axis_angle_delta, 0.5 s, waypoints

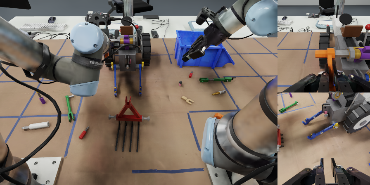R 431 -228 208, 22 54 -81, 93 -37 1, 19. L 519 102 214, 85 -1 -53, 0 -100 2, 10. Camera -127 -1 562, 71 -5 -70, -5 -100 1

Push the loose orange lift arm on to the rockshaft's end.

right position: 0.0 0.0 0.0; rotation: -0.22 0.24 -0.95 0.4; gripper: 1.9
left position: 0.0 -2.6 0.0; rotation: 0.72 -0.48 0.50 0.9; gripper: 0.0
